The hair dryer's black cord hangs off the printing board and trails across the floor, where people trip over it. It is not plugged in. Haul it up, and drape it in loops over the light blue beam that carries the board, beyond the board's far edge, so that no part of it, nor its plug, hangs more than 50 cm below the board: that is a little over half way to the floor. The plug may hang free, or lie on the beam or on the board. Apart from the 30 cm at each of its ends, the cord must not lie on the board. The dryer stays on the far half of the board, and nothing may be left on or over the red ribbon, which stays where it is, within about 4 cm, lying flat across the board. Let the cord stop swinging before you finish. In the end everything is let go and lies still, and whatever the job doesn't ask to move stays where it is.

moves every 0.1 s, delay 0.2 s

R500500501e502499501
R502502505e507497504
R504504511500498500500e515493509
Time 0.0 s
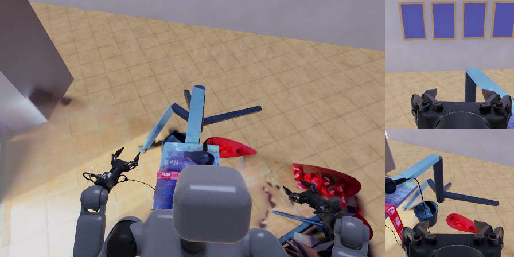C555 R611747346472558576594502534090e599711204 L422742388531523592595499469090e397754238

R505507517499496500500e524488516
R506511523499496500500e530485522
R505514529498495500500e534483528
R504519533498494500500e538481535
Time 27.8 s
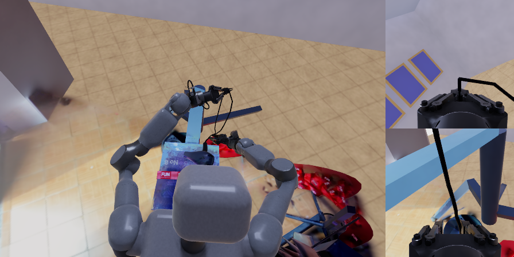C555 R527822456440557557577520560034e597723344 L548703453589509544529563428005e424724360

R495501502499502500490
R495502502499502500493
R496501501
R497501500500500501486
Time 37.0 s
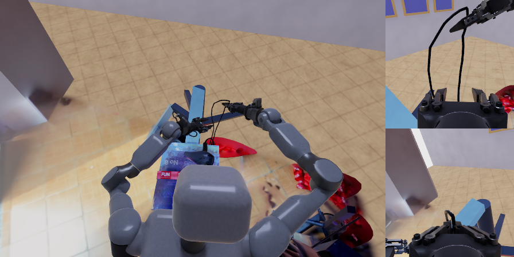C555 R540742462437542565577530556005e620694328 L524766446574541553558500418052e410745343

L501496507e496486508
L497498507500498501500
L497501504
hold
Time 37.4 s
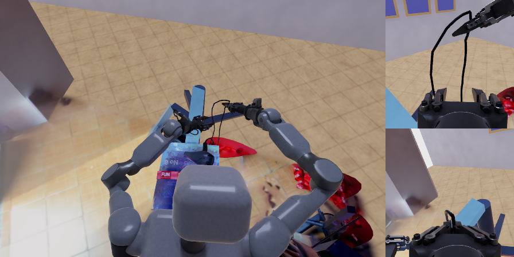C555 R540742462437542565577530556005e620694328 L525764449573541554560500420052e411742346

hold
hold
hold
hold
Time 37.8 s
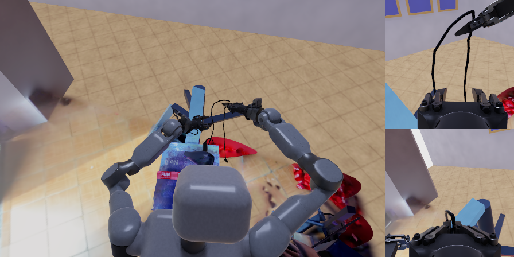C555 R540742462437542565577530556005e620694328 L525764449573542554560500420052e411742346

hold
hold
hold
hold
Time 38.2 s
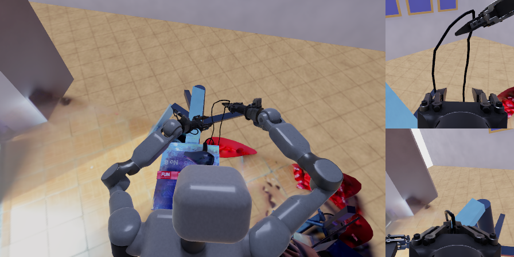C555 R540742462437542565577530556005e620694328 L525764449573542555560499420052e411742346

hold
hold
hold
hold
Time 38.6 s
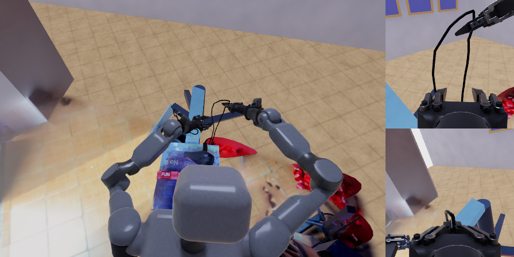C555 R540742462437542565577530556005e620694328 L525764449573542555560499420052e411742346

hold
hold
hold
hold
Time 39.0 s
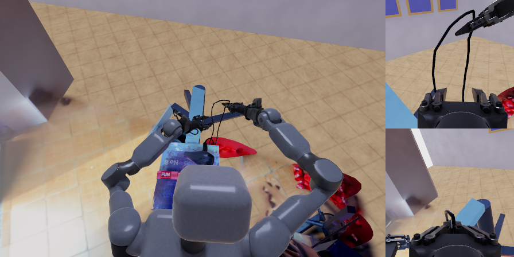C555 R540742462437542565577530556005e620694328 L525764449573542555560499420052e411742346

hold
hold
hold
hold
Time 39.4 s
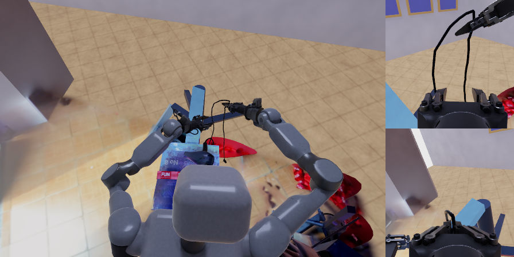C555 R540742462437542565577530556005e620694328 L525764449573542555560499420052e411742346

hold
hold
hold
hold
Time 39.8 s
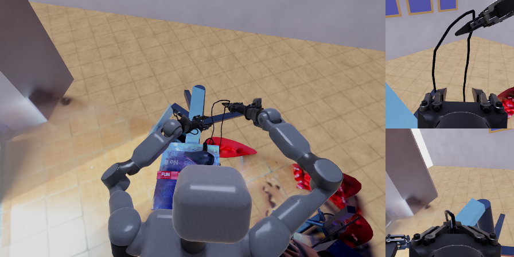C555 R540742462437542565577530556005e620694328 L525764449573542555560499420052e411742346

hold
hold
hold
hold
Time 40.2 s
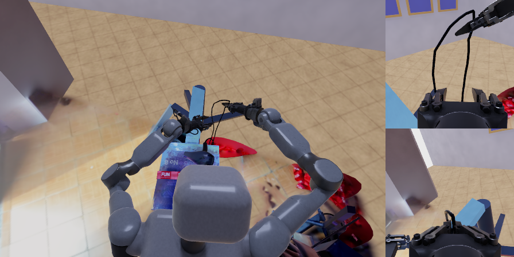C555 R540742462437542565577530556005e620694328 L525764449573542555560499420052e411742346

hold
hold
hold
hold
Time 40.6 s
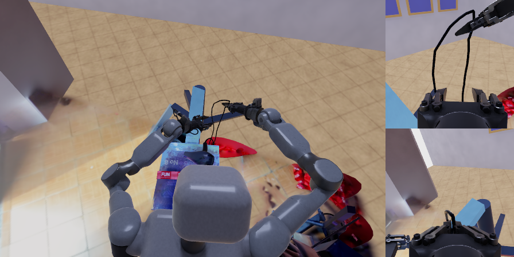C555 R540742462437542565577530556005e620694328 L525764449573542555560499420052e412742346

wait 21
L509504504
L517509508
L524513512501501501494
L525516515501500501494e522492515
L524516514500500500490e522491515
L520515512500500501493
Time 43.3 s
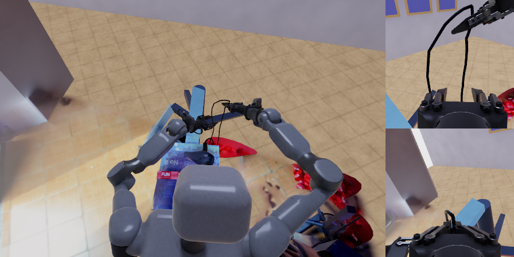C555 R539742462437542565577530556005e620694328 L532768452573541554560500420049e418742349

L516512511500500501495
L509506506
L506505505500500501493
L507505506500500500493e507492507
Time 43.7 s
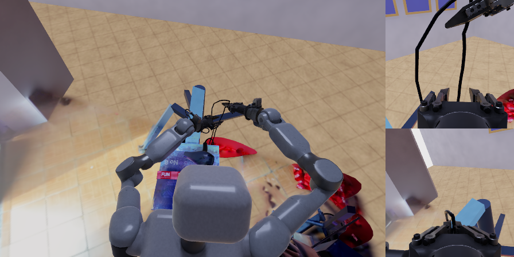C555 R539742462437542565577530556005e620694328 L541773456573541554560500420041e426740353

L510505505500500500495e507491507
L506506505
L506504504
L504502503
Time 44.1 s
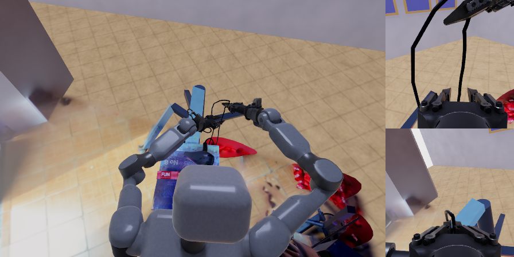C555 R539742462437542565577530556005e620694328 L544775458573542554560499420034e429738355

L504502503501500500491
L505503503501500500491
L506504502500501501494e504492505
L503503502500501501485e501492505
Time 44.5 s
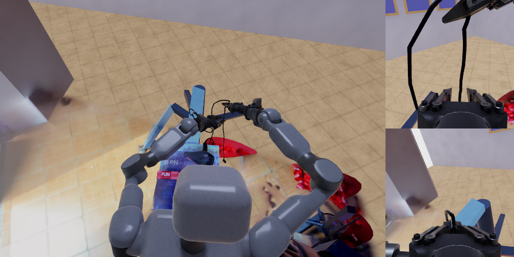C555 R539742462437542565577530556005e620694328 L546776460573541555560499420027e431737356

L499500502501500501486
L499500500500500500490
hold
hold
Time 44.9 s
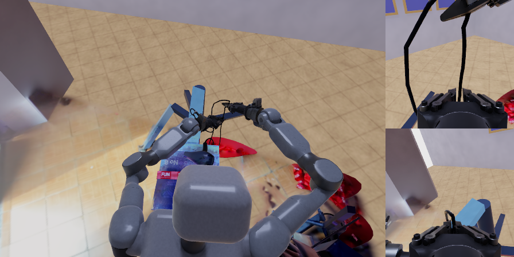C555 R539742462437542565577530556005e620694328 L547777460573542554560500420014e432736357

hold
hold
L500500500500500500488
L500500500500500500488
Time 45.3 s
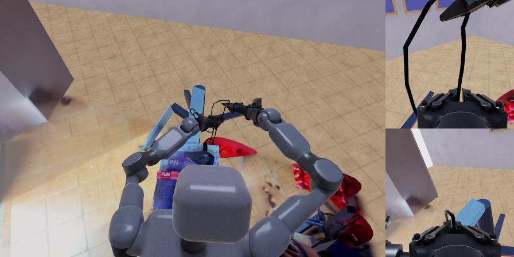C555 R539742462437542565577530556005e620694328 L547777460573542554560500420013e432736357

L500500500500500500495
hold
hold
hold
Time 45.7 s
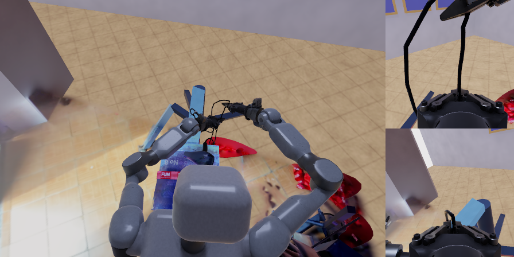C555 R539742462437542565577530556005e620694328 L547777460573542554560500420005e432736357

hold
hold
hold
hold
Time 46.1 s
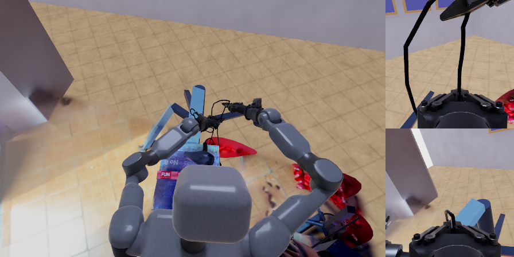C555 R539742462437542565577530556005e620694328 L547777460573542554560500420005e432736357

hold
hold
R500500500500500500536
R500500500500500500536
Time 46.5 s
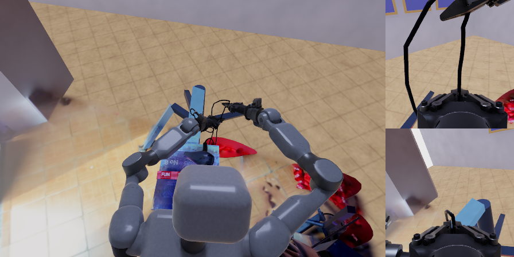C555 R539742462437542565577530556005e620694328 L547777460573542554560500420005e432736357

R500500500500500500528
R500500500500500500510
hold
hold
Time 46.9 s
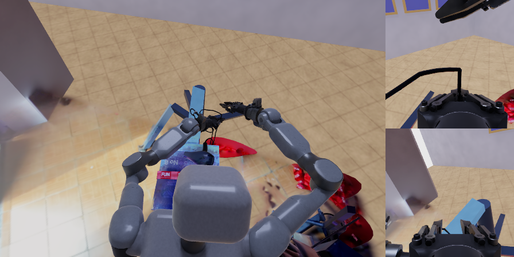C555 R539742462437542565577530556039e620694328 L547777460573542554560500420005e432736357

hold
hold
hold
hold
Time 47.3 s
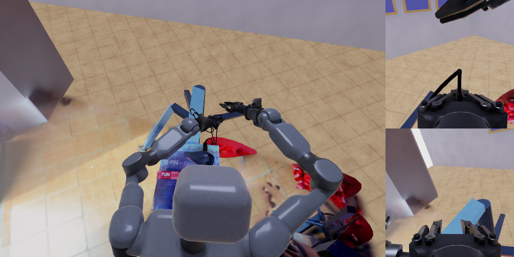C555 R539742462437542565577530556040e620694328 L547777460573542554560500420005e432736357

hold
hold
hold
hold
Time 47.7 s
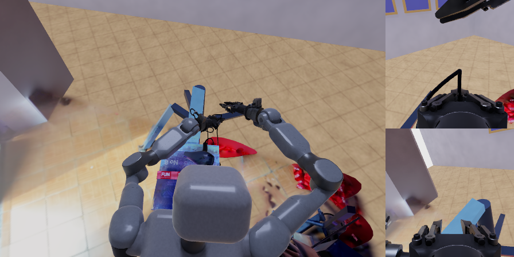C555 R539742462437542565577530556040e620694328 L547777460573542554560500420005e432736357

hold
R513496489501499497500e509497488
R541488463502498490500e527491459
R563482442504499485500e539490434
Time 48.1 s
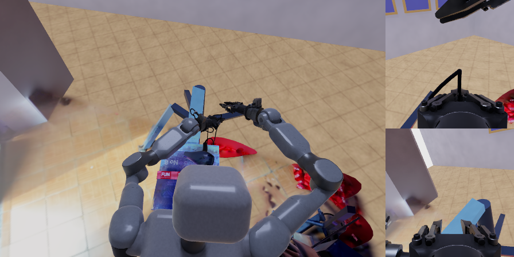C555 R540741460437543564577529557040e623694324 L547777460573542554560500420005e432736357

R557482450504500489500e532494438
R528490474502500496500e515498467
R509497493
hold
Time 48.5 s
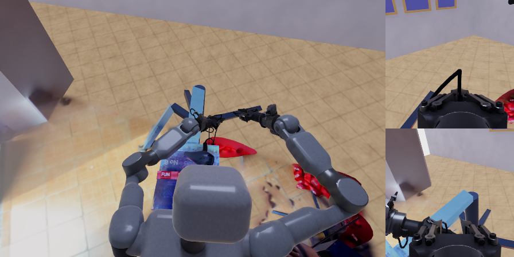C555 R559736443442549565580515559040e631691309 L547777460573542554560500420005e432736357

hold
hold
hold
hold
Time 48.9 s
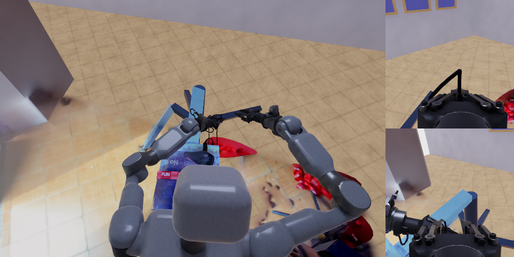C555 R559736443442549565579515559040e632691307 L547777460573542554560500420005e432736357

hold
hold
hold
L493499496
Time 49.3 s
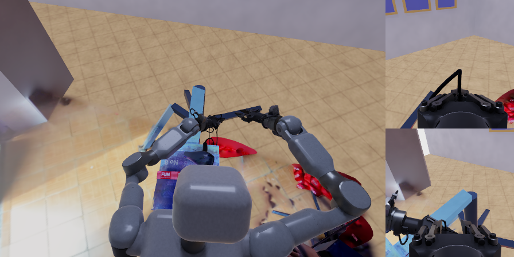C555 R559736443442549565579515559040e632691307 L547777460573542554560500420005e432736357

L486498493
L481499489500499500496
L481499486
L479498485500499500496
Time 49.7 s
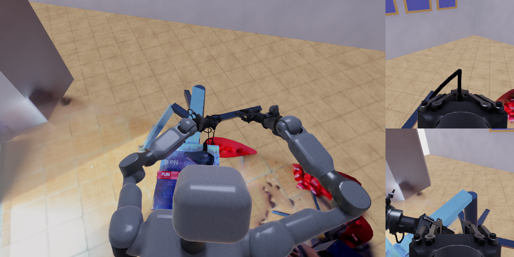C555 R559736443442549565579515559040e632691307 L541776458572542555561500421005e426737355

L476498488
L473498493500499500496
L469500499500498500496
L466500504501498501496e476491494
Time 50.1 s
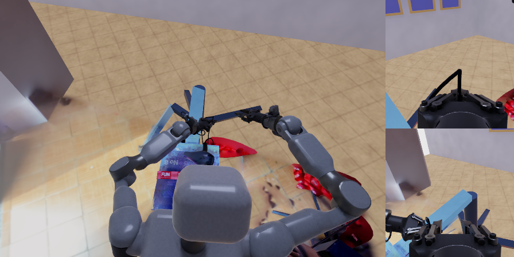C555 R559736443442549565579515559040e632691307 L531775455571542557562500422005e416737351

L465501505502499502496e477489495
L465501506503500503496
L478502503
L478502504501499503496
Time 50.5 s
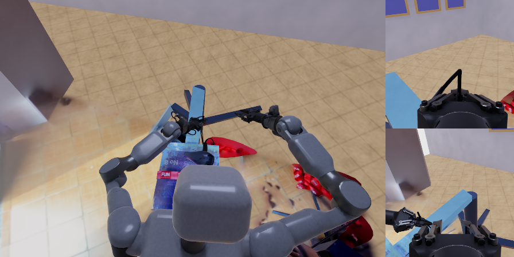C555 R559736443442549565579515559040e632691307 L518775457569541559564503423005e408735349

L472501505502499503496
L463501508503499504496
L474502505502500503496
L475501505502499503496
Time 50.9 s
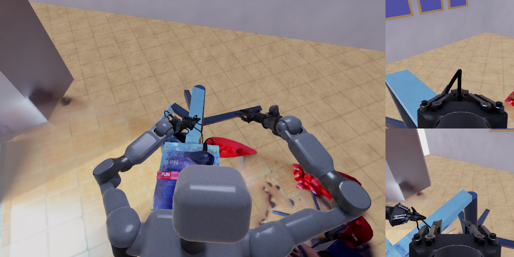C555 R559736443442549565579515559040e632691307 L507775459567542561565507424005e402733347

L468503506502498503496
L461503507502498504496
L477503504501499503496
L478505503501498503496
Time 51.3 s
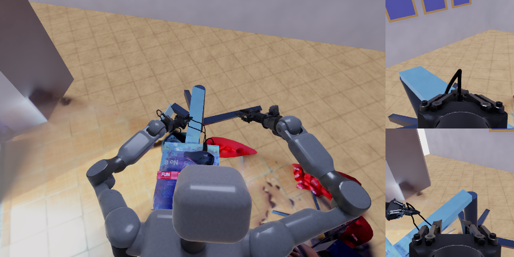C555 R559736443442549565579515559040e632691307 L493775462564543564566513426005e396731344

L472508503501498503496
L467509504501497503496
L466513503501496504496
L466516502500496504496
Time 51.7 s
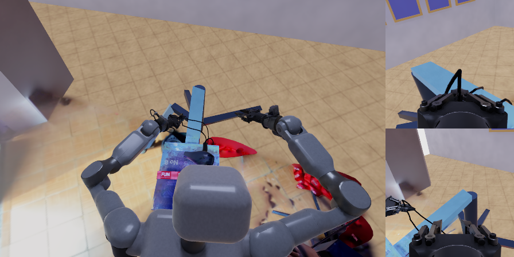C555 R559736443442549565579515559040e632691307 L483776464561544566567516428005e392729341

L470516501500497504496
L470517501500497504496
L468520500500496504496
L470520500500496503496e494506490
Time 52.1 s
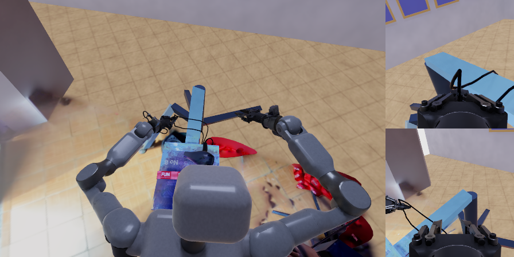C555 R559736443442549565579515559040e632691307 L471781465556545570570520431005e388729338

L468522501499496504496
L468522500499496504496
L468522500499496504496
L470527499498497504496
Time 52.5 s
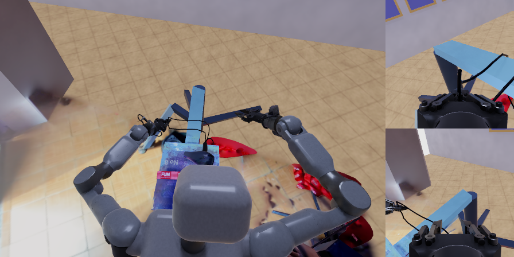C555 R559736443442549565579515559040e632691307 L459788466550548572572523435005e386730335

L471529498498497504496
L468531498498496504496
L476524498498497503496
L480525497498497503496
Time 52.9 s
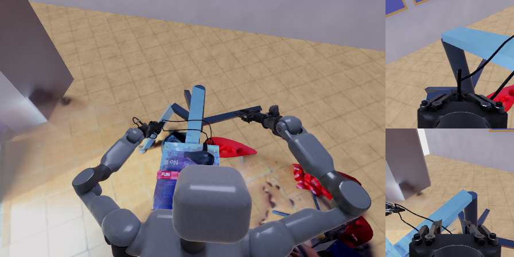C555 R559736443442549565579515559040e632691307 L450796466545550574574525437005e385731334

L479529497498498503496
L476536495497498504496
L483526496498498503496
L483529495498498503496
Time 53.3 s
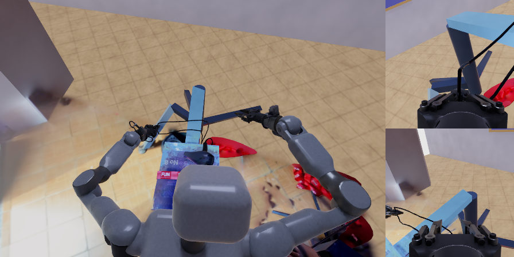C555 R559736443442549565579515559040e632691307 L441806465541554574575527439005e385733333

L486535493497498503496
L486539492496498503496
L492538491496499503496
L496539490496500503496
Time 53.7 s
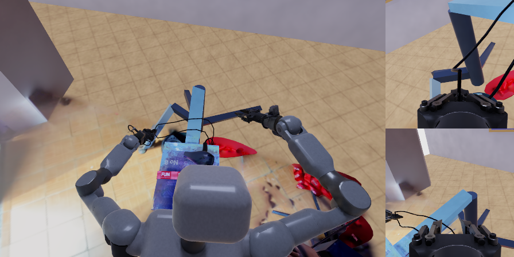C555 R559736443442549565579515559040e632691307 L435818464537557573576528441005e388736333

L499534490496501502496
L500535489496501502496
L498538489496500503496e514515501
L498536488495500503496e513515500
